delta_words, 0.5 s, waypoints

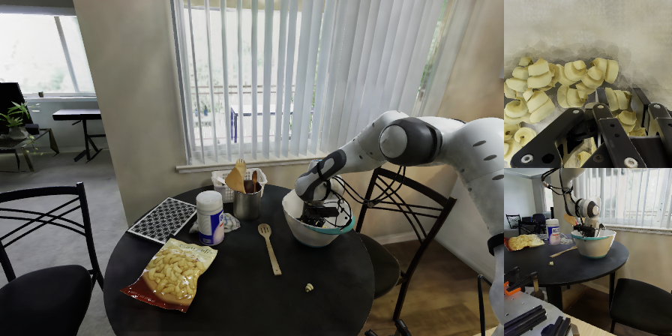R 251 714 834, -7 99 -15, -98 -10 -19, 29. Camera 736, 1 42 91, 100 -2 0

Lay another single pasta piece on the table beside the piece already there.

R up 20 tipleft 1 close 26
